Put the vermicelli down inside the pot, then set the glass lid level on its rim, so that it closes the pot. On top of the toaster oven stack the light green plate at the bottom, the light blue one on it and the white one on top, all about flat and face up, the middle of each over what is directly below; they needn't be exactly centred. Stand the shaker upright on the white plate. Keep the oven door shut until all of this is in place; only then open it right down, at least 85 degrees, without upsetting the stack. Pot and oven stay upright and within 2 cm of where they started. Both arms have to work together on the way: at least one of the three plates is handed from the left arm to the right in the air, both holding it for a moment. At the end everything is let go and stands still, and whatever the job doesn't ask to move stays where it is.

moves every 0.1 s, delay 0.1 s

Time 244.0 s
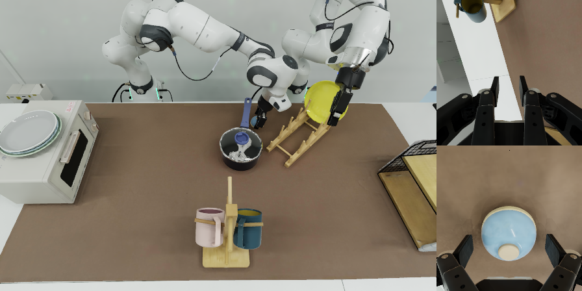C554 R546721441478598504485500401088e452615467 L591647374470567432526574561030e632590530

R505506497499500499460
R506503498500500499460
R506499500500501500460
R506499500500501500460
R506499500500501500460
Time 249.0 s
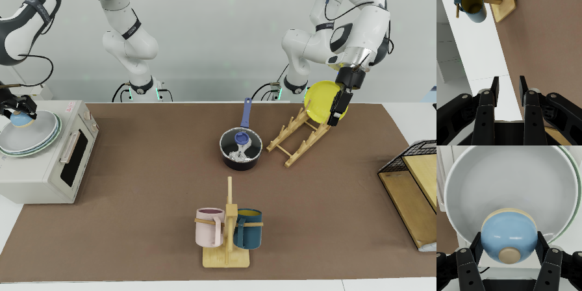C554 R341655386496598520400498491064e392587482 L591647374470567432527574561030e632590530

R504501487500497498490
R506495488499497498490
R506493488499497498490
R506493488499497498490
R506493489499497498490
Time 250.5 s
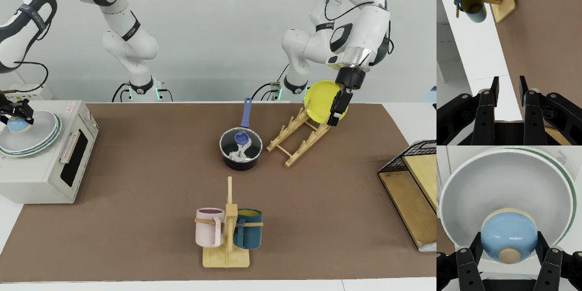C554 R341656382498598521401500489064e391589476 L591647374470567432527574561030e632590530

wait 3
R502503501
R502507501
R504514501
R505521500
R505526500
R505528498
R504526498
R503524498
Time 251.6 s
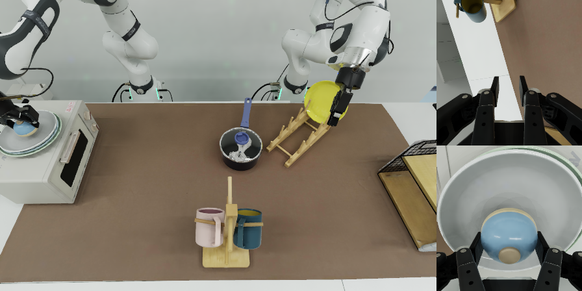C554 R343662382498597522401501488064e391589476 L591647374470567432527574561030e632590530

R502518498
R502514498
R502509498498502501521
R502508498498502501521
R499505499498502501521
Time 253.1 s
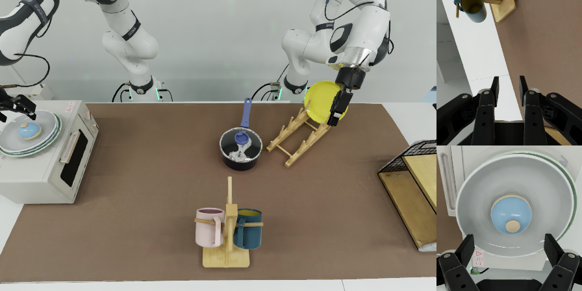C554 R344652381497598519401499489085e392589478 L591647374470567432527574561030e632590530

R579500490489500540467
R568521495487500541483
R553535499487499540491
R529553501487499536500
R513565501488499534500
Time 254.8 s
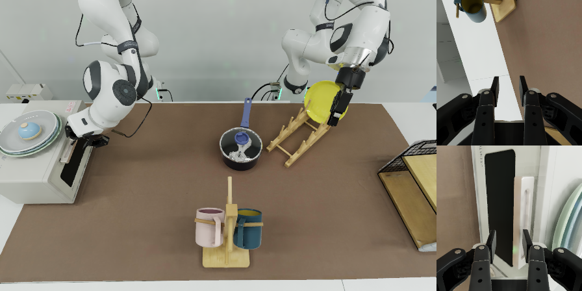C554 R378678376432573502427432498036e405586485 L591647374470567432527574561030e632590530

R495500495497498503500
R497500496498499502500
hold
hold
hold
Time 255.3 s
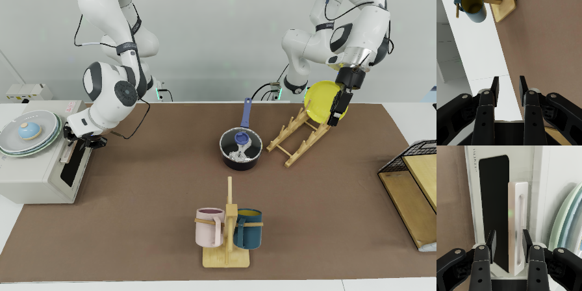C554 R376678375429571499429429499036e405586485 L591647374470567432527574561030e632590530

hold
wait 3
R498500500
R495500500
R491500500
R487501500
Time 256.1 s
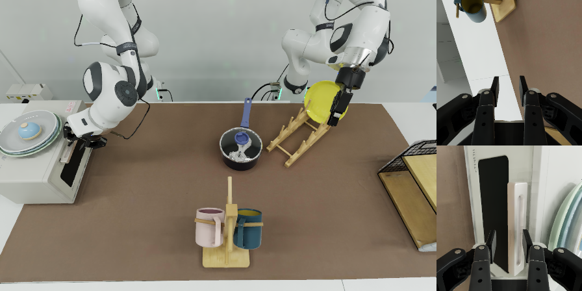C554 R376678375429571499429429500036e405586485 L591647374470567432527574561030e632590530

R485502501
R484503501
R487506502
R491509502
R493511503
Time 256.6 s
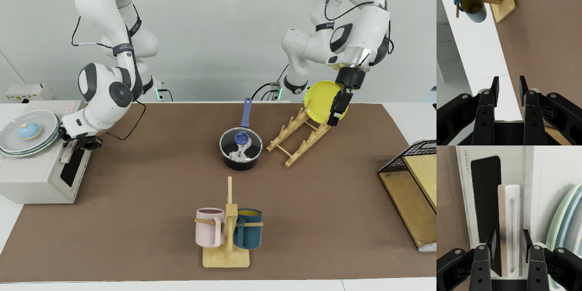C554 R372679374429571499429429500036e404586484 L591647374470567432527574561030e632590530

R494514503
R500512502501500501500
R506510502501500502500
R515510502501500503500
R525511502501500505500
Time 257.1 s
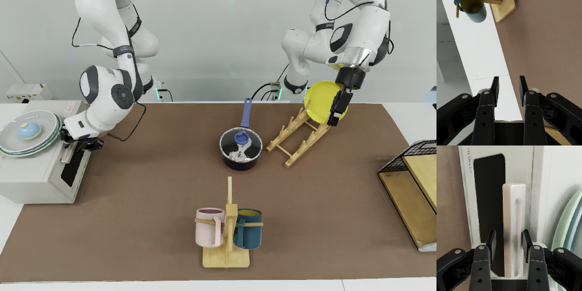C554 R373681374429570498430429499036e405586484 L591647374470567432527574561030e632590530

R532513503501501506500
R535515503501501507500
R534516503502502507500
R530516503502502507500
R525509502503503505500
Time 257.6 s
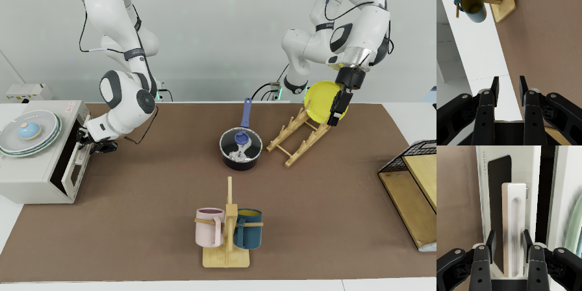C554 R383683375425566496434425499036e407587482 L591647374470567432527574561030e632590530

R520501501503503504500
R509495500502503502540
R502491499502502501540
R492493500501502499540
R485496501502502498536
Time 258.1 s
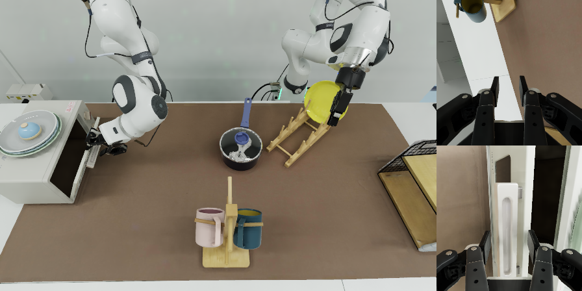C554 R389685375422562497438422499049e409588478 L591647374470567432527574561030e632590530

R481500501502502496523
R481504501502501493510
R489514502503500489500
R496523505503500486500
R506531508504500484500
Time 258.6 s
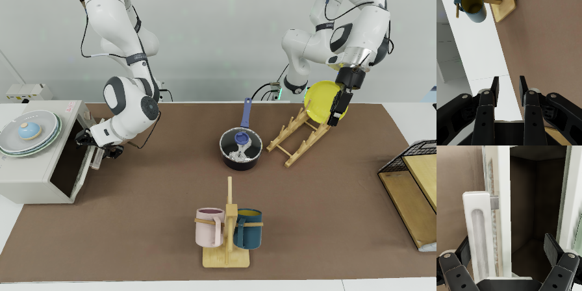C554 R384688373425566497434425501085e408588478 L591647374470567432527574561030e632590530

R513535509504500483500
R517538509504500485500
R518539508504501488500
R517541507504501490500
R516543506503502492500
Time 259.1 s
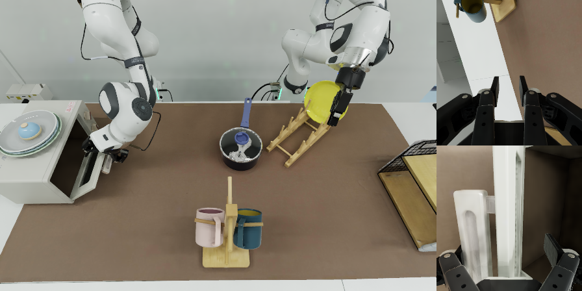C554 R388700374436577496423436499085e407589476 L591647374470567432527574561030e632590530

R514540506502502493500
R512537506502503494500
R512528505502503495500
R512520505502503496500
R516512504501502496500
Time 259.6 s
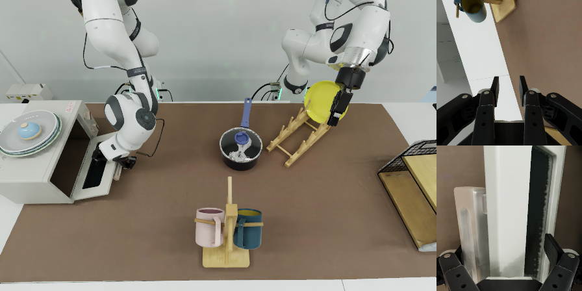C554 R393713374440580497420440498085e407592470 L591647374470567432527574561030e632590530

R520506503501502497500
R525500503501502498500
R527496504501503498500
R530486504502503498500
R532477504502504499500
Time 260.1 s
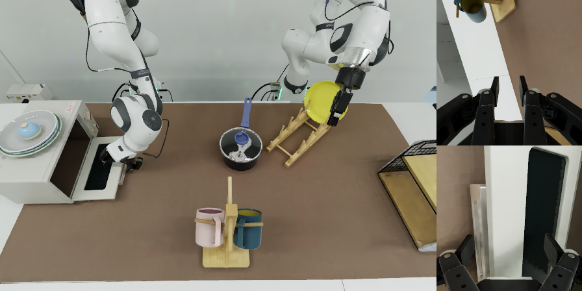C554 R399717375442581496419442497085e408592469 L591647374470567432527574561030e632590530

R532461503502504499500
R531449504502503499500
R524438506502503498500
R517431508503502498500
R510441509504501498500
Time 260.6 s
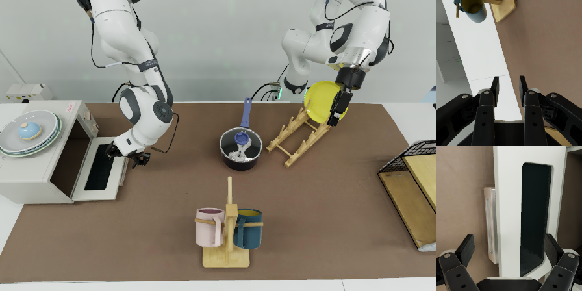C554 R408703373441580496419441500085e410591473 L591647374470567432527574561030e632590530

R507453509504501497500
R506473510505501497500
R507488509505501497500
R507496509505501497500
R507498509505500497500
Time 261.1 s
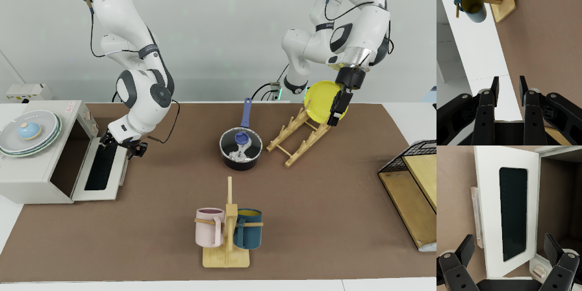C554 R409689373440580495420440501085e410588479 L591647374470567432527574561030e632590530

R507498509505500497500
R507498509505500497500
R506497507504501497500
R504496504503501498500
R501496501
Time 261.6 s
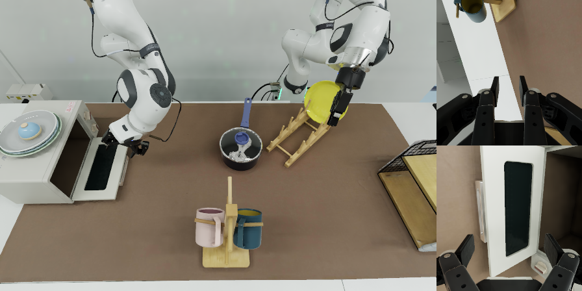C554 R410690375442582499418442499085e410588479 L591647374470567432527574561030e632590530

R499498500
hold
hold
hold
hold
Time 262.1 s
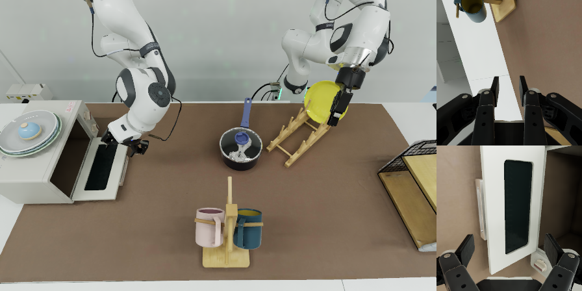C554 R410689375443582500418443499085e410588479 L591647374470567432527574561030e632590530

hold
hold
hold
hold
hold
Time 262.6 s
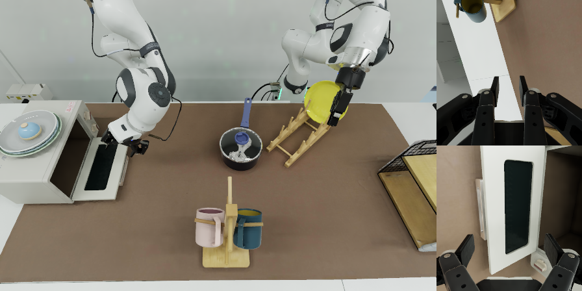C554 R410689375443582500418443499085e410588479 L591647374470567432527574561030e632590530

hold
hold
hold
hold
hold
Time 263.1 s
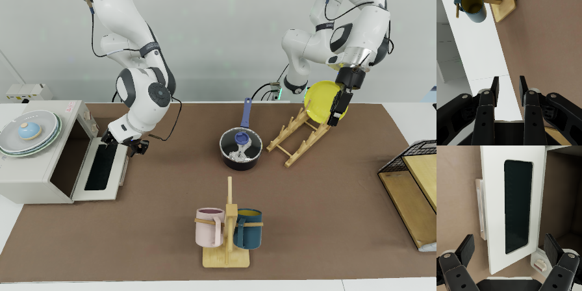C554 R410689375443582500418443499085e410588479 L591647374470567432527574561030e632590530

done
